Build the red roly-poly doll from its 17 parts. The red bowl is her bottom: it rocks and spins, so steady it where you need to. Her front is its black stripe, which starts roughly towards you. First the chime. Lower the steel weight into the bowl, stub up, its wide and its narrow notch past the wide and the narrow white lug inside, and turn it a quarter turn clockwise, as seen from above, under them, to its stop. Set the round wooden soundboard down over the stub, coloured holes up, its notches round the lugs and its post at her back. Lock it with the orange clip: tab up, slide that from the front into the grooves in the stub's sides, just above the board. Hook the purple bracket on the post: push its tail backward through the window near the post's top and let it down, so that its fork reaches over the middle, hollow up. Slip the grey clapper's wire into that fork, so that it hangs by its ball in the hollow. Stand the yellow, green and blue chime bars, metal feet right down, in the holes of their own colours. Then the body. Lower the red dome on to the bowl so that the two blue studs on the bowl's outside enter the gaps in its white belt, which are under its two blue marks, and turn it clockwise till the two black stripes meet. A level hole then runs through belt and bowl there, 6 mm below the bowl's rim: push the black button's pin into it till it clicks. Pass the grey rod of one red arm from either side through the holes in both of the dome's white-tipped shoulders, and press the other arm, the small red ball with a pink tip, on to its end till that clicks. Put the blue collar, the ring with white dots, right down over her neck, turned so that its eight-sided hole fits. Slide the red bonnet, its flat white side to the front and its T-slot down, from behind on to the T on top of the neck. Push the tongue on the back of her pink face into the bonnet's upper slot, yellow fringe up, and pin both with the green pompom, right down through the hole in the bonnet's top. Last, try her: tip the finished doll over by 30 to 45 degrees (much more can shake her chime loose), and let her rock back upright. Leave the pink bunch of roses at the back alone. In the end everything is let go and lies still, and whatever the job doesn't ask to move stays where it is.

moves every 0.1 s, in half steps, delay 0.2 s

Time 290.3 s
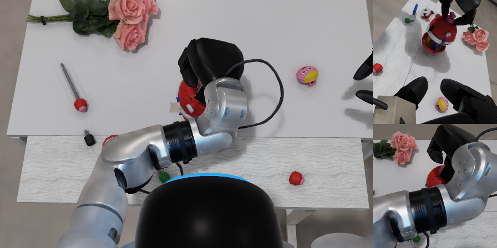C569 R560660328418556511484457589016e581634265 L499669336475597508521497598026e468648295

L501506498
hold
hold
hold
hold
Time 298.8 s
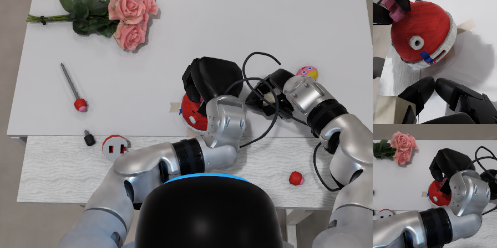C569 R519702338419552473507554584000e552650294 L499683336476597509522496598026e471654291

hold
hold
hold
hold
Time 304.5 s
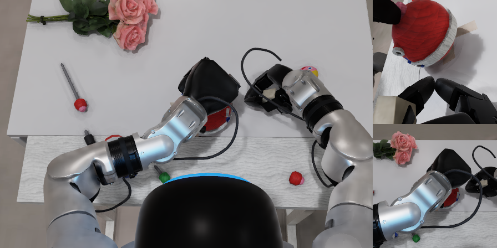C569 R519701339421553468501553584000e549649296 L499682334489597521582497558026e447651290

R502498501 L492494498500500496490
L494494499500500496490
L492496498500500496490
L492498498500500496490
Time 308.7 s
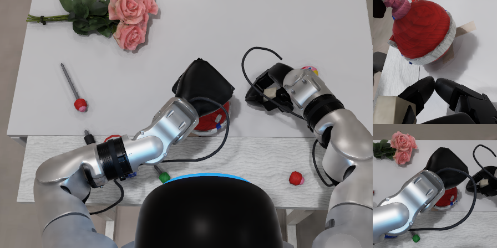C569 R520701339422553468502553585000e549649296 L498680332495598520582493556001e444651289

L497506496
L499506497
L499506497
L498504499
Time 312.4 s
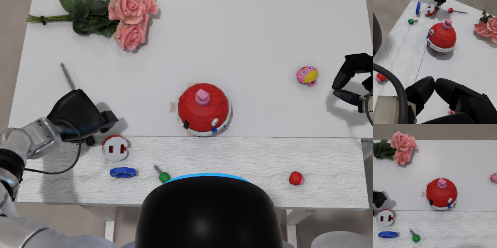C569 R554667329420559503484473595000e581634267 L440697324499600501590500543029e423639275

R525476496515500502500
R522476498514502503500
R522478498512502502500
R520480497511502501500
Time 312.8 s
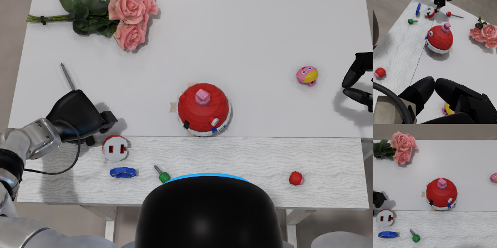C569 R556663328419558507483465592000e581633266 L440697324499600501590500543029e423639275

R522480498511502501500
R520482497511502501500
R516486500508502502500
R511490501
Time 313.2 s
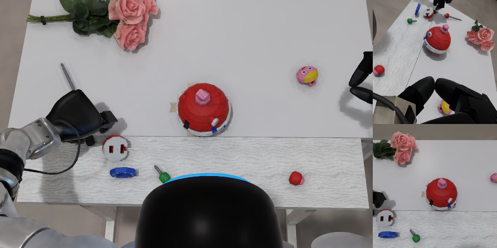C569 R558661328418557509482460590000e581633265 L440697324499600501590500543029e423639275

R510492503
R508494502
R508494502
R506494501
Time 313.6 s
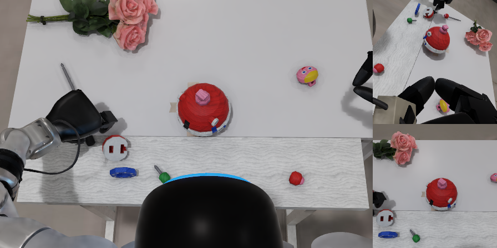C569 R559660328418557510482459589000e581633265 L440697324499600501590500543029e423639275

R504496500
hold
hold
hold
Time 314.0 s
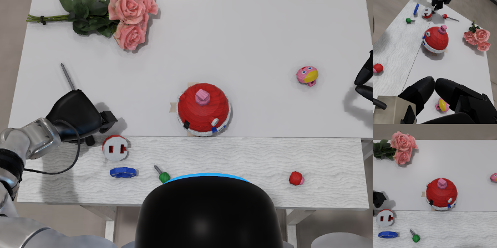C569 R560660328418556511483458589000e581633265 L440697324499600501590500543029e423639275

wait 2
L491514500
L482524499
L476532498499502502500
L482524495
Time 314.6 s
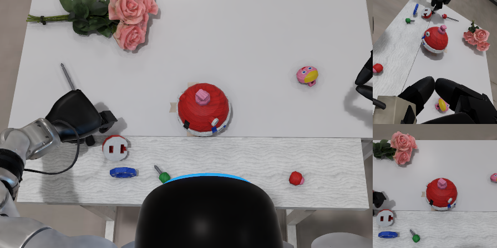C569 R560660328418556511483458589000e581633265 L439698324500600502590499544029e424640275

L490522494
L494522494
L497524496
L495522497
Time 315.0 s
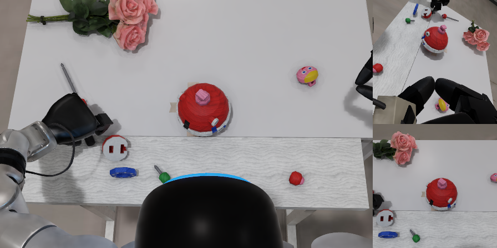C569 R560660328418556511483458589000e581633265 L437702324500600502590499544029e426642277

L495520497
L496522495
L497520496
L498514495
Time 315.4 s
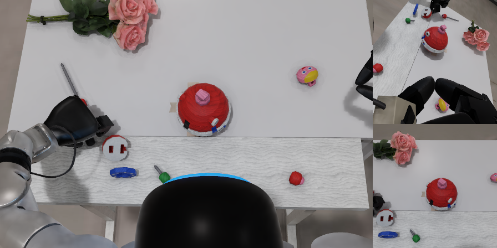C569 R560660328418556511483458589000e581633265 L437705324500600502590499544029e428645279

L498508495
L500506496
L498506495
L498506495
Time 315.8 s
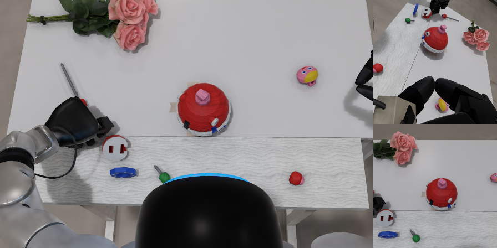C569 R560660328418556511483458589000e581633265 L436706324500600502590499544029e429646280

L500504496
hold
hold
hold
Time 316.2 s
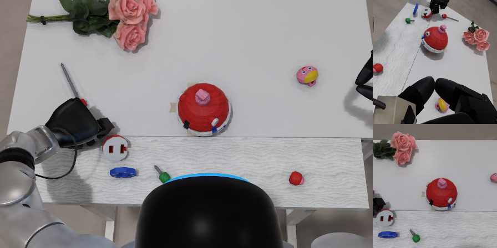C569 R560660328418556511483458589000e581633265 L436707324499600501590500543029e429646280

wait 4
L497502501500500500488
L496504500498500499488
L497504498498500499480
L500502500498500499483
L504500500500500500483
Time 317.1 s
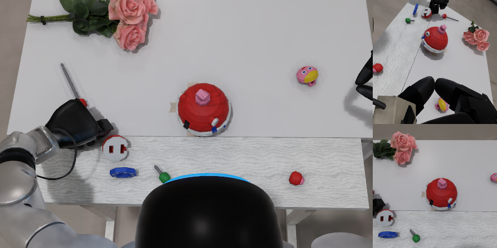C569 R560660328418556511483458589000e581633265 L436707324499600501590501543022e430646280

L503500499500500500488
L502500501500500500488
L502500501499500497488
hold
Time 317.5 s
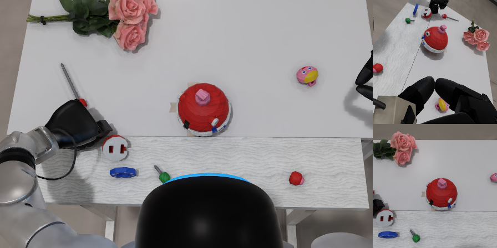C569 R560660328418556511483458589000e581633265 L436708323498600500590501543016e430646280

hold
hold
hold
L500484500500490500490
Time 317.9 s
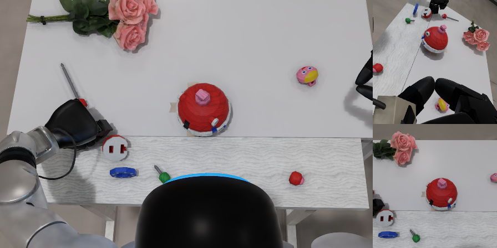C569 R560660328418556511483458589000e581633265 L436707324500600500590500543016e430646280

L499468502500480500490
L496458507504468497490
L498456520507464495490
L483466522507460495490
L476474523507462495490
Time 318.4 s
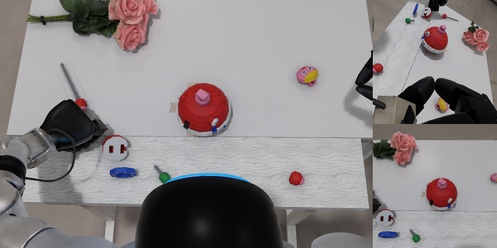C569 R560660328418556511483458589000e581633265 L434704322497600498585504553016e425643275

L478482520506472497490
L478490515505474496490
L479496513504474497490
L477500512504472497490
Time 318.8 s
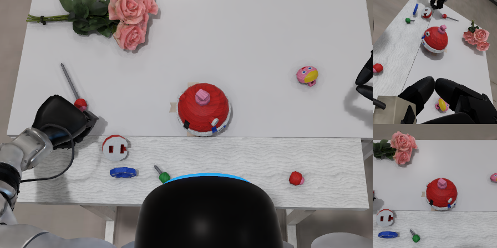C569 R560660328418556511483458589000e581633265 L431701324499600499574502568016e423642272

L484498512505480498490
L492500510504482497490
L493504508504480497490
L496510507504476497490
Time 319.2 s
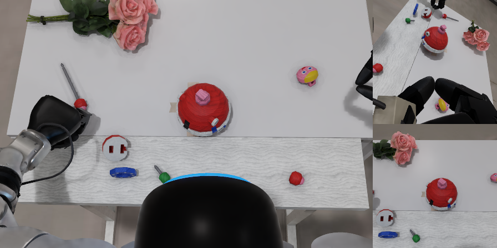C569 R560660328418556511483458589000e581633265 L428702325499600499565501576016e423643271

L495508509505478498490
L495500509504486500490
L496494507503492499490
L497494505
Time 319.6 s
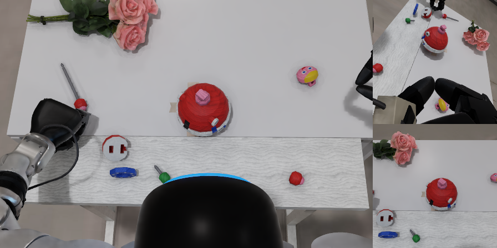C569 R560660328418556511483458589000e581633265 L428705325500600500557500582016e423644270

L495494504
L494494506
L495496504
L496496503
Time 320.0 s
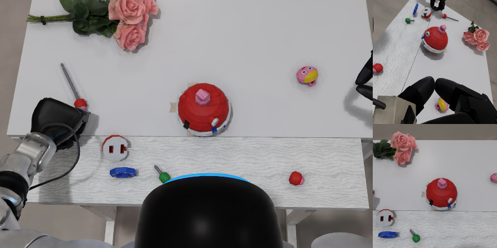C569 R560660328418556511483458589000e581633265 L428704326500600500555500583016e423645270

hold
hold
hold
hold
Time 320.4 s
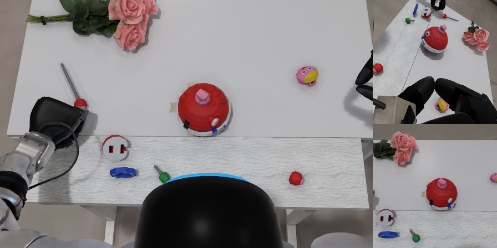C569 R560660328418556511483458589000e581633265 L427704326500600501554499584016e423645270

L500506500
L500512500
L498518499
L500514500
L501514498
L503516499
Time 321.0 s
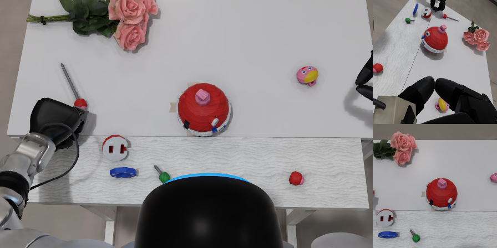C569 R560660328418556511483458589000e581633265 L427705326501600501553499585016e424646270

L503514499
L503508499
hold
L503502499
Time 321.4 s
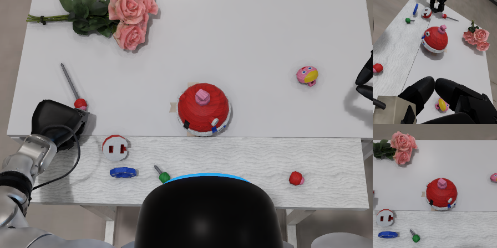C569 R560660328418556511483458589000e581633265 L427707326501600501553499585016e425647271

L503502499
L503502499
hold
hold
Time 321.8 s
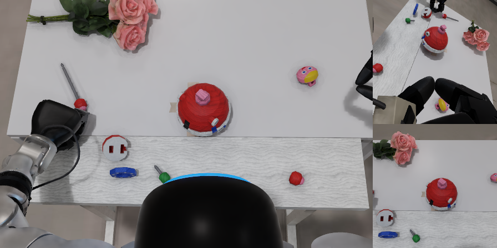C569 R560660328418556511483458589000e581633265 L427707326501600501554499584016e425647271

hold
hold
L502502501500500500519
L502500501500500500519
L501494498500500500516
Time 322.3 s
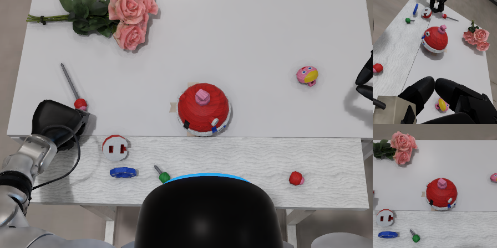C569 R560660328418556511483458589000e581633265 L427707326500600501554499584016e425647271

L499488497500500500510
L498478499500500500508
L499472502500498500506
L499468502501496498505
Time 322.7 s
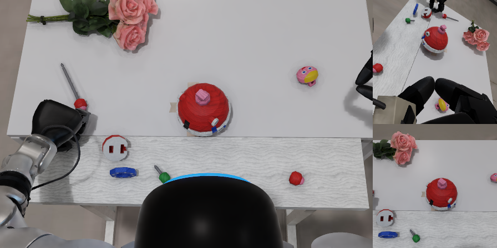C569 R560660328418556511483458589000e581633265 L427706326500600500555500583023e424646270

L501466503501496498505
L501476503501498498505
L501486503501498498505
L501496503
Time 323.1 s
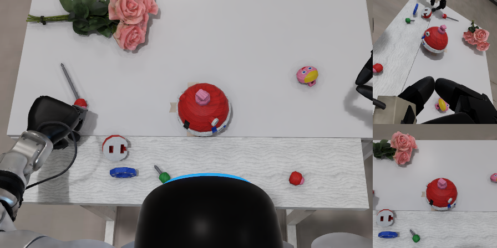C569 R560660328418556511483458589000e581633265 L427702326499600500555501583025e422643269

L499496502
L497496501
L499496502
L496496503
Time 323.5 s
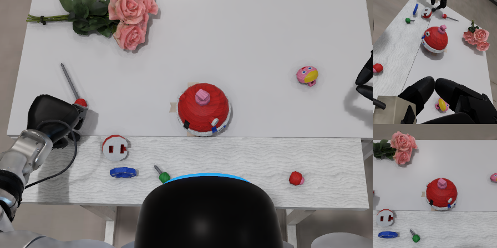C569 R560660328418556511483458589000e581633265 L427701326499600500555501583025e422642269

L497498501
hold
hold
hold
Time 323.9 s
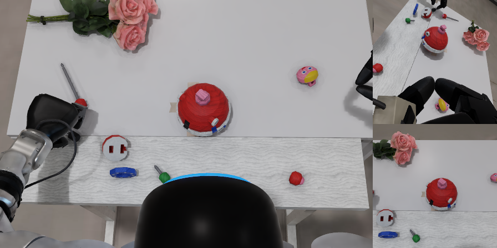C569 R560660328418556511483458589000e581633265 L427701326500600500554500584025e421642269

hold
L486478501
L474458501
L469462501
L480480503
L482494504
L480496503
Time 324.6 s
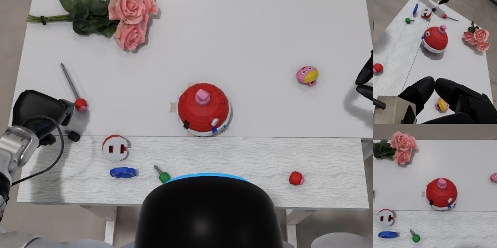C569 R560660328418556511483458589000e581633265 L423696326499600500554501584025e420639268

L484498500
L487500499
L487500499
L488502500
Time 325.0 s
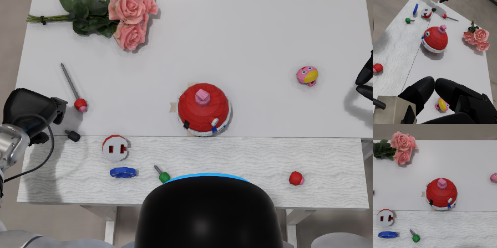C569 R560660328418556511483458589000e581633265 L419694326500600501553499585025e420639269

L492504498
L499504497
L501504498
L503504499
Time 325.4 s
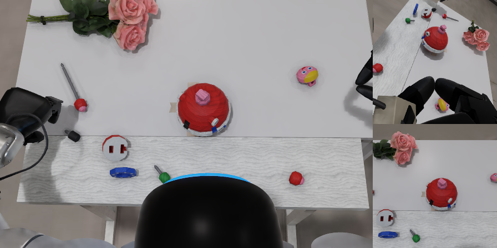C569 R560660328418556511483458589000e581633265 L417694327500600501553499585025e421639270

L501504498
L501502498
hold
hold
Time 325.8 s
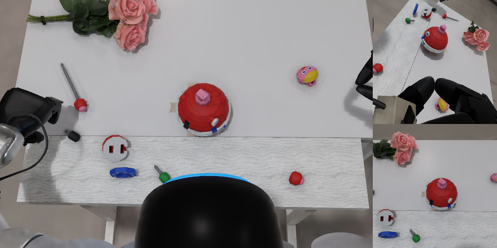C569 R560660328418556511483458589000e581633265 L417694327500600501554499584025e421639270

hold
hold
L507502499503500502508
L513504498506502506508
